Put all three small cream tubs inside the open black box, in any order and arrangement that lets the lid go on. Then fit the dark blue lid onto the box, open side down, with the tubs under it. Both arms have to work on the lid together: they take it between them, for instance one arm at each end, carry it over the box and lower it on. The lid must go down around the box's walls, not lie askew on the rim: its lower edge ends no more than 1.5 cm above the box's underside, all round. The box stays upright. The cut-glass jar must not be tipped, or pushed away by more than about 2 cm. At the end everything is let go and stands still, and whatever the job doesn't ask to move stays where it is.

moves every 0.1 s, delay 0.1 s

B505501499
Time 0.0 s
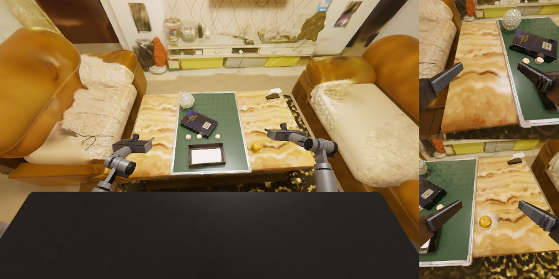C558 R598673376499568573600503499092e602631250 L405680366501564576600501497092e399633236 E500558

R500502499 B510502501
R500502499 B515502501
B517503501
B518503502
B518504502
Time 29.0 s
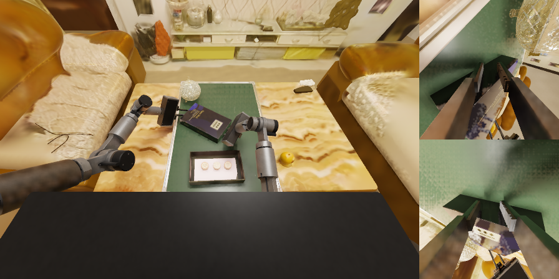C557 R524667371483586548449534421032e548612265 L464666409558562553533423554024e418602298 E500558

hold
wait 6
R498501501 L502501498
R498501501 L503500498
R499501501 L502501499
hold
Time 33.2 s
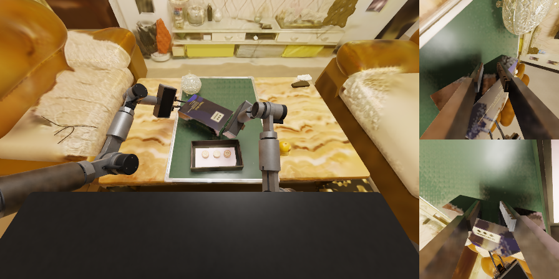C558 R527652367484586548448534421032e548611266 L466650405558562553534422553024e422604294 E500558

B482499500
B487499500
B492499500
hold
hold
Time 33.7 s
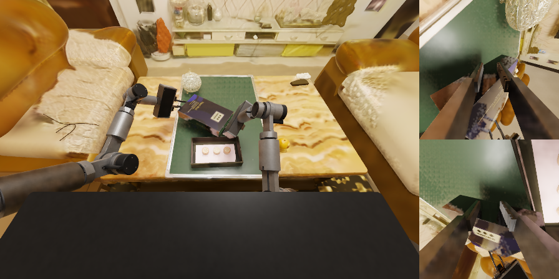C557 R527651370483586548449534421032e549611268 L466649407558562553534422553024e423605294 E500558

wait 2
R500500499500499500500 L501501496499499499500
R502500497500498500500 L502501492499498499500
R503500496501497500500 L502502490499498500500
R503501496501497500500 L502501490500498500500
R504501494500496500500e510508500 L502502486500497500500
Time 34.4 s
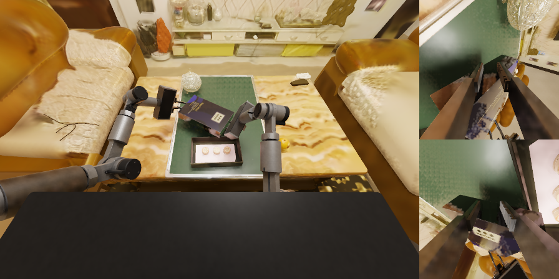C557 R528651368482586548452535420032e551612267 L466649404556562555532422554024e426608290 E500558

R505500492500496500500e511509500 L502502483499495499500
R506501492500495500500 L503502481499495499500
R506501492500495500500 L504502480499495500500
R507501492500495500500 L504503479499495500500
R507501491500494500500 L504503478500495499500
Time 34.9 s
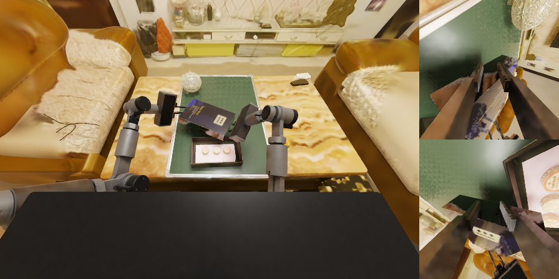C557 R532651364478586546459535416032e555615266 L467650394551562560527423557024e434614278 E500558

R507501490500494500500 L504504476500495499500
R507501490500494500500 L504504475499494499500
R507501490500494500500 L504503476499494499500
R507501490500494500500 L505502476499495500500e507510472
R506501490500494501500 L505503475499494500500e502512471
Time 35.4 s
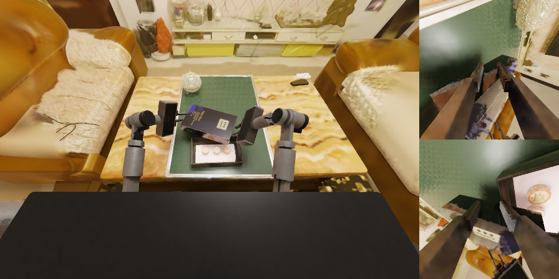C557 R536651359473586543469535412032e558618264 L469650382544562565521423560024e443619263 E500558

R506501490500494501500 L504503476499494500500
R506501490500495500500 L505504476499495499500
R506501490500494500500 L505503476500495499500e503507470
R506501490500494500500 L505502476500494499500e498509470
R506501490500494500500 L505503475499494500500
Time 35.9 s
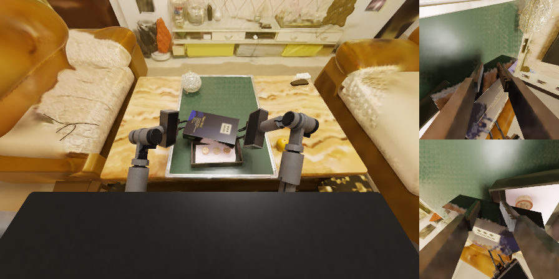C557 R540651354469586541479535409032e562621263 L471651369537562569514422561024e446622248 E500558

R505501490500494501500 L506503475499494500500
R505501490500495501500 L506502476500495499500e499504472
R505501491500495500500 L506502476500495499500e492507473
R505501490500494500500 L506503476500495500500
R505501490500494501500 L506503476499494500500
